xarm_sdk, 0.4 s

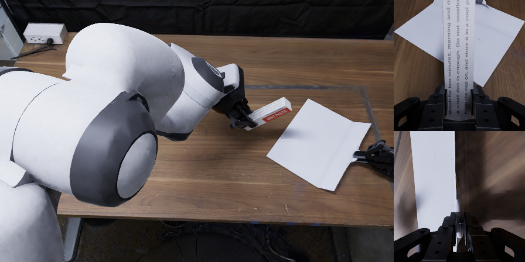R 478 -440 43, 45 62 -64, -37 -52 -77, 9. L 549 -116 124, -1 -70 -71, -100 1 0, 22. Camera 19 25 873, 54 1 -84, 2 -100 0
right.set_servo_cartesian([478.1, -440.1, 42.6, -130.0, -0.1, -35.6])
right.set_gripper_position(87)
left.set_servo_cartesian([548.8, -116.2, 124.4, 179.9, -44.8, -90.5])
left.set_gripper_position(218)

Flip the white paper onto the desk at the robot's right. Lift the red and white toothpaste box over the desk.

right.set_servo_cartesian([477.2, -440.9, 41.5, -130.0, -0.1, -35.4])
right.set_gripper_position(4)
left.set_servo_cartesian([549.2, -117.7, 124.1, 180.0, -44.7, -90.4])
left.set_gripper_position(0)
